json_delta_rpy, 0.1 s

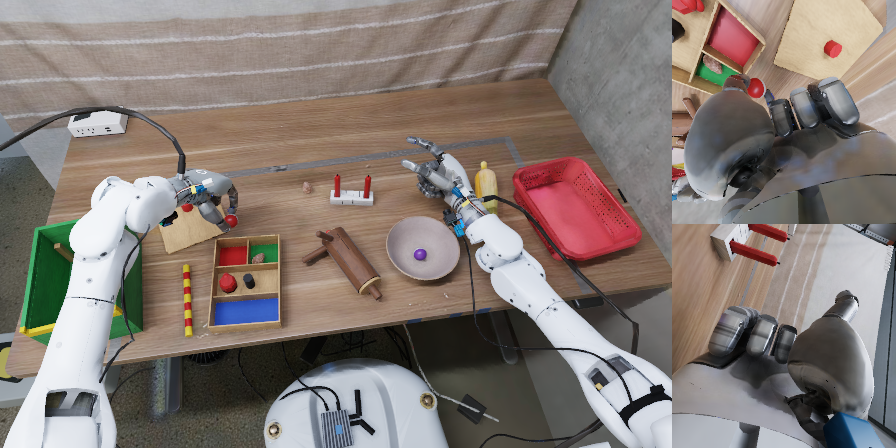R 651 -177 164, 42 91 6, -86 37 35, 95, tips -63 -111 233, -62 -224 231, -20 -142 134, 1 -143 131, 21 -149 124. L 593 230 102, -11 7 -99, 98 -18 -12, 28, tips -65 147 219, -65 185 219, -32 149 122, -11 150 120, 9 156 113. Camera 68 86 850, 53 -10 -84, -18 -98 0

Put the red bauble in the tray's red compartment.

{"left": {"position": {"x": -14.7, "y": 0.9, "z": -2.7}, "rotation": {"roll": 1.9, "pitch": 1.0, "yaw": -3.2}, "grip": 0.00}}
